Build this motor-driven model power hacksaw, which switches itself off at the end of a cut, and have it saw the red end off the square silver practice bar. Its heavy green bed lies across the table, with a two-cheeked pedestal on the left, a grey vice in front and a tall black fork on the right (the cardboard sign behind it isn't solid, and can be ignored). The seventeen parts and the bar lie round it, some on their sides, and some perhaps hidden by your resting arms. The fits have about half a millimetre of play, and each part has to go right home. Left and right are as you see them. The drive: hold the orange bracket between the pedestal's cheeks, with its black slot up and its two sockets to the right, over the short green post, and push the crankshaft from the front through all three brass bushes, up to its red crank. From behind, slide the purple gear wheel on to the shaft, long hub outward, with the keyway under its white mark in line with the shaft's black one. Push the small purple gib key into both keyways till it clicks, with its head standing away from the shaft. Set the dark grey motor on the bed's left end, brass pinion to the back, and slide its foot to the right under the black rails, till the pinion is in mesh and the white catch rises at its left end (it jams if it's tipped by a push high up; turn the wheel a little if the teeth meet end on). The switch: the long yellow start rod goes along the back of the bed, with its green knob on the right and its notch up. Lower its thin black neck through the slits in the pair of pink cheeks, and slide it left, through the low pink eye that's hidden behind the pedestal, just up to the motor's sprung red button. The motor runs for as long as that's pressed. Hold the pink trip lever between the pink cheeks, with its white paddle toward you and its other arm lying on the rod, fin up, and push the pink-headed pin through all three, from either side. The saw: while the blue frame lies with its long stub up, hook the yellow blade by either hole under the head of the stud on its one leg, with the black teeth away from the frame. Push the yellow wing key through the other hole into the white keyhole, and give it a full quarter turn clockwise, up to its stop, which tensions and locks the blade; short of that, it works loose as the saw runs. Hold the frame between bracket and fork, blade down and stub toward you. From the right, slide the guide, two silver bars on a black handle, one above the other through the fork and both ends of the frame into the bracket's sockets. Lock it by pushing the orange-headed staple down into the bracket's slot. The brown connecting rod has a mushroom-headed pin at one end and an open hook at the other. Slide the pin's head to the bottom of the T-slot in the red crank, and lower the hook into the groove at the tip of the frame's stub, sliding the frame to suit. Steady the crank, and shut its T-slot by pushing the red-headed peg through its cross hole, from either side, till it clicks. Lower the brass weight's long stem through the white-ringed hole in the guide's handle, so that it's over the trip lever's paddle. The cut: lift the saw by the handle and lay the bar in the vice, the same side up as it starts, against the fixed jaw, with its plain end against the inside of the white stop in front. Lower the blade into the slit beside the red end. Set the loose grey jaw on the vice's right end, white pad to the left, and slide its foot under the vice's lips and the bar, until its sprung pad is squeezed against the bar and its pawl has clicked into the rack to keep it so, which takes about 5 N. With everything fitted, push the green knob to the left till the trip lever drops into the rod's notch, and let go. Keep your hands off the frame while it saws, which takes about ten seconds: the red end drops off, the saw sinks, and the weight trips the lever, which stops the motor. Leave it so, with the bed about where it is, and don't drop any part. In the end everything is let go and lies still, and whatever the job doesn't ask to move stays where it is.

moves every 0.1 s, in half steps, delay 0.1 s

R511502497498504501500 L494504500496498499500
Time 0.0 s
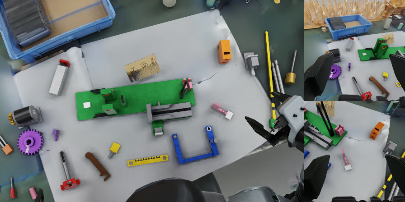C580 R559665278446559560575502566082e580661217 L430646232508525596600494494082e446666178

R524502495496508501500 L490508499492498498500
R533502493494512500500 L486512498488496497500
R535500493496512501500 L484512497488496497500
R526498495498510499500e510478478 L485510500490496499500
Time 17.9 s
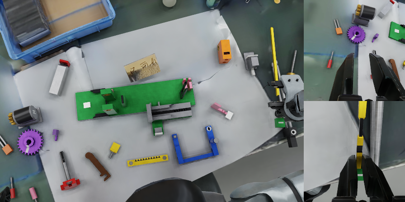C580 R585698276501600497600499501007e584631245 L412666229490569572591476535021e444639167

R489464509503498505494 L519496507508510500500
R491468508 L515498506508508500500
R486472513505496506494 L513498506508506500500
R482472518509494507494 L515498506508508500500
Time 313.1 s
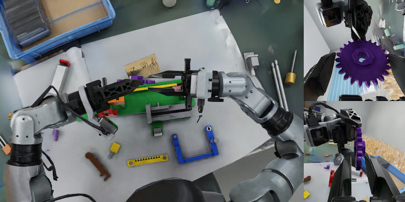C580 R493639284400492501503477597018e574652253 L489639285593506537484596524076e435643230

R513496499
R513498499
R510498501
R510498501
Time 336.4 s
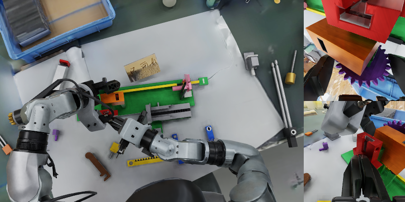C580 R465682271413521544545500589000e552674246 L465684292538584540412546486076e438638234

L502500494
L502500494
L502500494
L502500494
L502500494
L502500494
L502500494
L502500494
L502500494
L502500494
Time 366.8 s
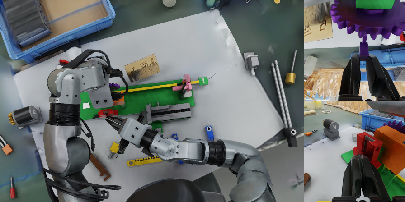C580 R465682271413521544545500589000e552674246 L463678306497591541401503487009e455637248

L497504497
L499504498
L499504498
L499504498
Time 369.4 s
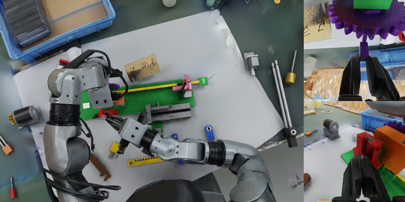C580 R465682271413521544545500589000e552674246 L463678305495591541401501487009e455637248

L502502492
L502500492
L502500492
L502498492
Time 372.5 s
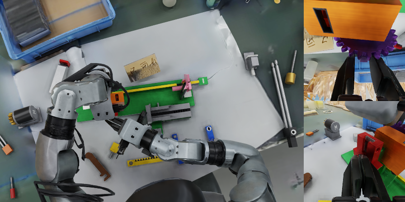C580 R465682270412521543544500590000e552674246 L463679298494591541401500486019e448643243

R501500504
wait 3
R501500504
R501500502
R504500493 L501488504500500500540
R505500483 L500476508500500500540
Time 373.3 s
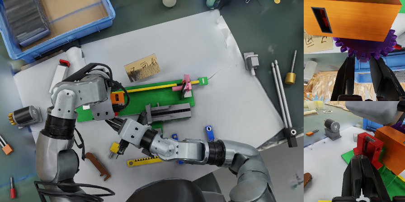C580 R465682270412521543544500590000e552674246 L463679299494591541401500485027e448642244

R506500473 L500470508500500500524
R502502471 L501480504499502498505
R506470464504496501500 L500470508
R513436462510496503500 L497456512
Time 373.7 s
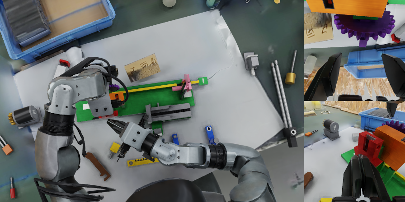C580 R467681269414520547547499588000e553674245 L463673301493591542401500485058e450639245

R515438471512496503500 L493466509498496499500
R512458489510496501500 L487488501496490499500
R512472503508498500500 L488496499497488497500
R509472505508496500500 L489490501499488498500
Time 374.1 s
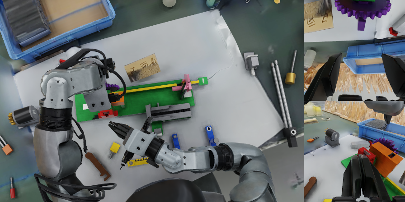C580 R469671267414515549548492587000e554673246 L461668302492591541402501481058e452634247

R509474505510496503500 L489490503501488498500
R509474505510496503500 L489490503501488498500
R509472505510496503500 L489490503501488498500e497484497
R506476502508496502500 L491490502501492498500e497484497
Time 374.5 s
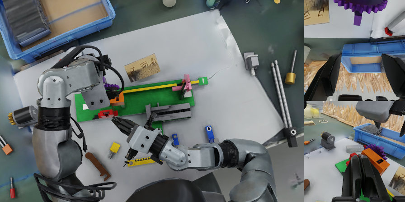C580 R472667270414511550549488586000e556672248 L459666303490591541403501474058e452633247

R507482504506496500500 L492498498498492499500
R508484509509498498500 L492504498499490498500
R511482512511498499500 L487502496501488498500
R511482512511496499500 L487504496501488498500
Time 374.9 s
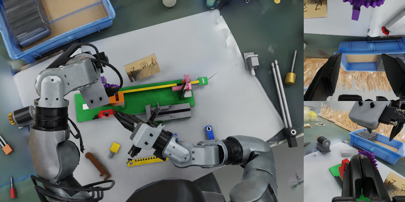C580 R474663273415507552550482585000e558670250 L457665303488591541405502467058e451631246

R513480514511496499500 L488504497499488498500
R510476515513498499500 L490502499499488498500
R510478515511498499500 L488504499499486498500
R507486506506496500500 L492504498501492498500e491492493
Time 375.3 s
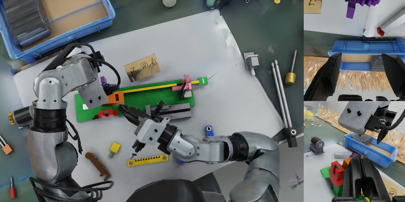C580 R476660276415505553550476583000e560667251 L455665303485591540408502461058e450632245

R508488509506496500500 L493504496501492498500e488492490
R509488511509498498500 L491506495498490499500
R514486517509500496500 L493508496499488498500
R515484519512500495500 L488506497499488498500
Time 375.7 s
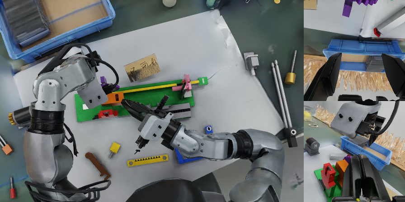C580 R478658279415502553551472581000e562665252 L453665303483591539410503456058e449631244

R515482521512498495500 L487506494499488498500
R515484519512498495500 L487508494499488498500
R515484521511498497500 L487508494501486498500
R509492513507498498500 L493504496501492498500
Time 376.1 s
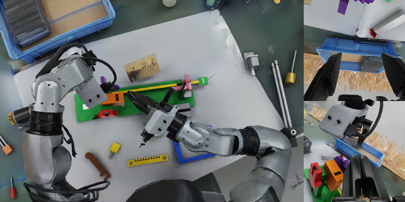C580 R481655283416501554550464579000e565662253 L451666302481591538414503449058e448632244

R510492515507500496500 L493504496501492498500e493488494
R513494518508502494500 L491506495499490498500e493486494
R518492524509502492500 L487510494498488499500
R520490524510502493500e519474506 L489512495498488499500
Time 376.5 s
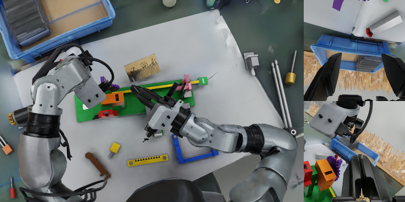C580 R484653286417500555551460576000e567660254 L449666302479590537417503444058e446631243

R520490524510502493500 L487508494499486498500
R518490524509500492500 L486510492499486498500
R516490523509500492500 L486510492499486498500
R512492518506500495500 L491506495498492499500
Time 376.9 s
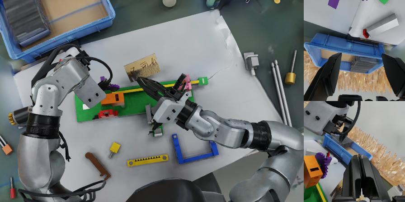C580 R487651291418500557550452572000e570656254 L447667301476591535422504438058e445631242

R512494518506502495500 L491506495498492499500e497490495
R517494521507502491500 L487508494498490499500e495490494
R522496525507502490500 L486510492499486498500
R521494527507502490500 L488512492499486498500
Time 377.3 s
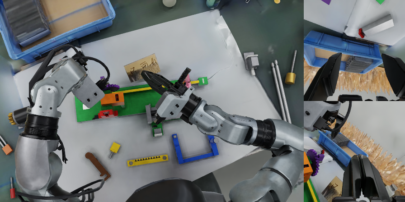C580 R491650295419500558549447569000e572653254 L445668300474591533426503433058e445630241

R521494527507504490500 L488510492501486498500
R523496528507504490500 L486510492498486499500
R523494528507504490500 L484510491498488499500
R517496521504502493500 L489508495498490499500
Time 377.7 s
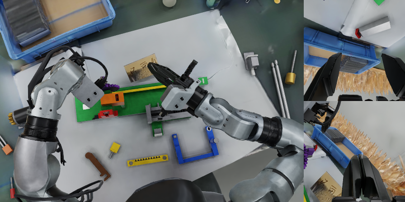C580 R494649299420502560548442566000e574650254 L443669299472591532431504427058e444630240

R519498522505504491500 L490510493498490499500e497490495
R522498523505504491500 L488510492498488499500e497488495
R528498527506506487500 L486510492498488499500
R527500529503506488500 L484512491498488499500
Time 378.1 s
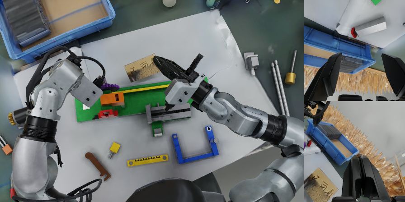C580 R497649302422504562547438563000e576648254 L441670298469591529436503423058e443630240

R527500529503506488500 L484508491500486500500
R527500529503506488500 L484510491498486499500
R527498529506506487500 L484512489498486499500
R522500523503504490500 L488510492498490499500
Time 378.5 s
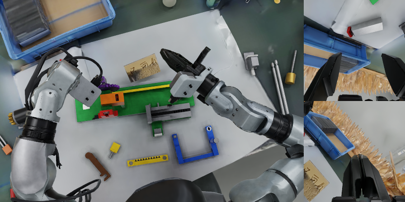C580 R501649307424507565545434560000e577645254 L439671297467591527442503419058e443630240

R522500523503506490500 L488510492498490499500
R526500524503506490500 L488510490498488499500e499490498
R530502527502508486500 L486512490498486499500e497490495
R531502530502508486500 L484512489498486499500
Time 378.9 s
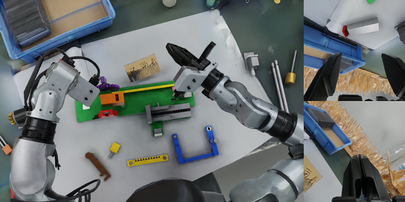C580 R505649310427510567544431558000e578644253 L437672296465591525447503415058e443630239

R531502530501508488500 L484512489498486499500
R531500530501508488500 L484510491500486500500
R531498530501506488500 L482512489498486499500
R524498524503506490500 L486510490498488499500
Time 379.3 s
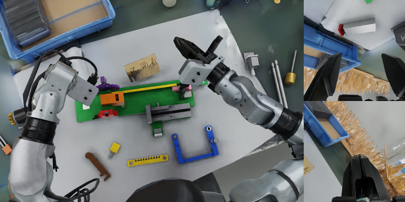C580 R508650314430514570541429557000e578642253 L435673295464591523452503412058e442629239

R525498522503506490500 L486510490498488499500
R527500522501506490500 L484510489498488499500
R532502526499508487500e501500498 L482512489498486499500e499492498
R532502528499508489500e500500500 L483512487498486501500e499490498
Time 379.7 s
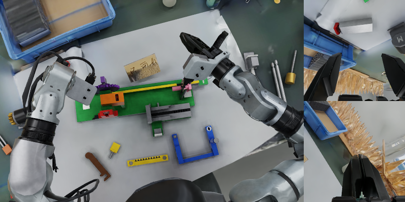C580 R512651317433518572539427555000e579641253 L434674294463591520458503409058e442629239

R533502528499510489500 L481510486499486502500
R536508527498510487500 L481512486500486500500
R534506526498510487500 L482508491500486500500
R529506523499508489500 L488508492498488499500
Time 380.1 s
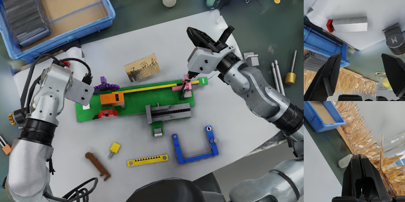C580 R516652321437522574538425554000e579641253 L431675292461590517465502406058e442628238

R527508520496508491500 L486510490498488501500
R529512521496508491500 L485512487498486501500
R531514521497508489500 L481512486498484501500
R535516523497508489500 L481512486498484501500
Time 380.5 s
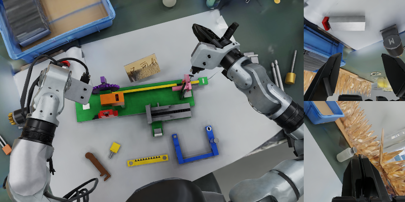C580 R520655324441526576537424554000e578640253 L429676291459590514471502404058e442629238

R533514522495508488500 L481512486498484501500e500492500
R533512522495508488500 L481512486498484501500e502492501
R530512519496508491500 L483510487499486502500
R529518517496508491500 L481512486499484502500
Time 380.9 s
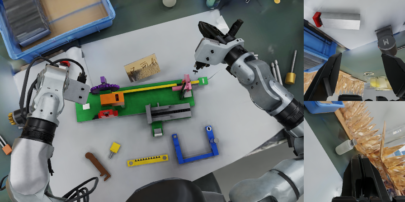C580 R525658327446531578535424555000e578640254 L427678289457590509480500402058e442628238

R523522515498506493500 L480510484499482502500
R521528512495506494500 L476512481498480501500
R519528512497504495500 L474514480498478501500
R521528512497506495500 L474512482499480502500
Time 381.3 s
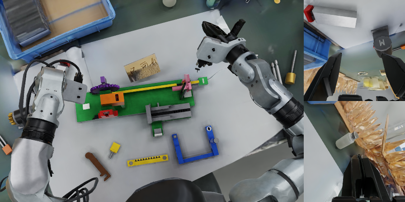C580 R527662328448534579534424555000e578641254 L425679287456590506488501401058e442629238

R516518509497504495500 L474514480499478504500
R513508506 L475514478497478503500
R510502503 L476514476497476503500
R510498503 L477512479499478504500e503496503
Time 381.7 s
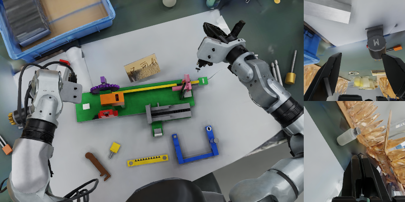C580 R528665329450535579534424555000e577643254 L421681285455589500500500400058e442630238

R510498503 L480512482499482504500e503494503
R510498503 L480510484499484504500
R510498503 L482510484498484501500
R510498503 L482508484499486502500
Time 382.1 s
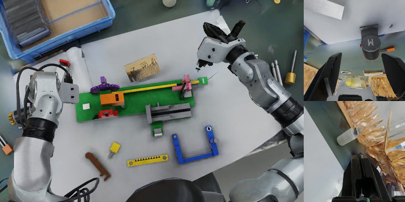C580 R528665329450535579534424555000e577642254 L418683282454588495511500401058e442630239

R510498503 L482508484499486504500
R507498504 L484508485499488504500
R507498504 L485508485497488503500
R507498504 L485508487497488503500
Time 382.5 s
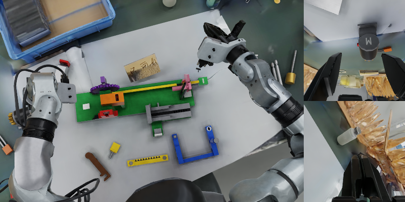C580 R528665329450536579533424556000e577642254 L417683281453588492516500401058e442631239

R505498504 L485506487497488503500
R505498504 L487506488499492502500
R506498502 L489504488499492502500
R504498501 L489506488498492501500e503494503
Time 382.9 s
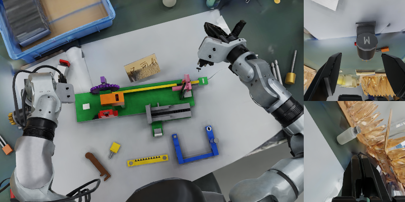C580 R529665329450536579534424556000e577642254 L416684279453588490521500402058e442631239

R504496501 L489506488497492503500e507494506
R504496501 L486504490499492504500
R503496503 L485504487499492504500
R505498504 L486504490499492502500
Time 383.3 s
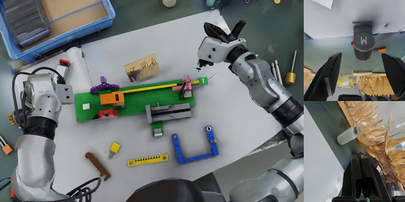C580 R528665329450536579533424556000e577642254 L415685278453587487524499403058e443631240

R505498504 L486504490499490504500
R505496504 L484504489499490504500
R504496501 L487504488499490504500
R504496501 L486504490499492502500
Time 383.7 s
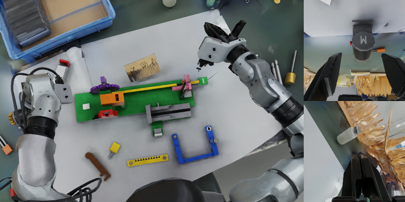C580 R529665329450536579533424556000e577642254 L414685277453587486528499404058e443631240

R503496503 L490502491
R505496504 L490502493
R505496504 L493502494
R505496504 L491502493
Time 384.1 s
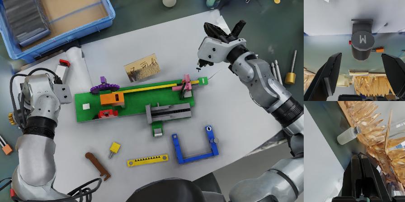C580 R529665329450536579533424556000e577642254 L414686277453587485530500405058e443631240

R505498504 L491502493
R505496504 L491502493
R504496501 L491502493
R504496501 L491502493
R504496501 L491502493
R505496504 L491502493
R505496504 L491502493
R505496504 L491502493
R505496504 L491502493
R505496504 L493500496
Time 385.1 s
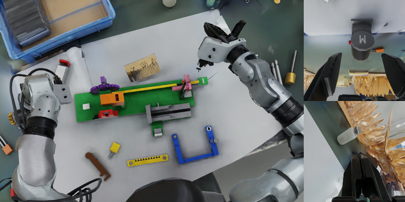C580 R529665329450536579533424556000e577642254 L413686277453587485530499405058e443631240

R503496503 L497500497
R503496503
R502496501
R502496501
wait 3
L498504499
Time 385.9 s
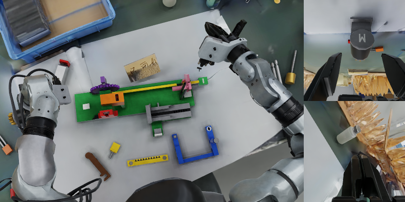C580 R529665330450536579533424556000e577642254 L413686276453587484531499405058e443632240

L496506499
L494508498
L496506501
L496506501
L496508501
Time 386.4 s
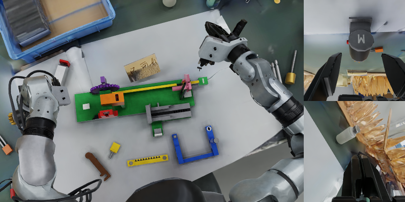C580 R529665330450536579533424555000e577642254 L412687275453587483531499405058e443632240

L498508501
L497508503
L499508504
L498508501
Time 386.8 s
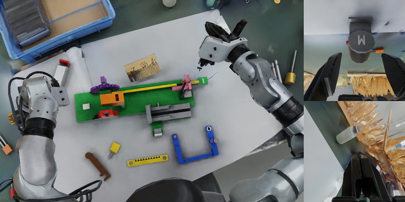C580 R529665330450536579533424555000e577642254 L411689275453586483531499405058e443633240

L499504502
L499506502
L498506501
L497508503
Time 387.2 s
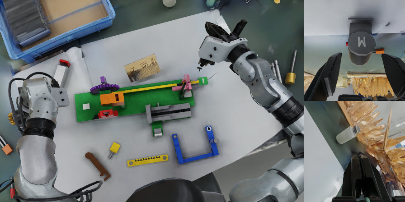C580 R529665330450536579533424555000e577642254 L411690275453586483531499405058e443634240

L497508503
L497508503
L499506502
L499506502
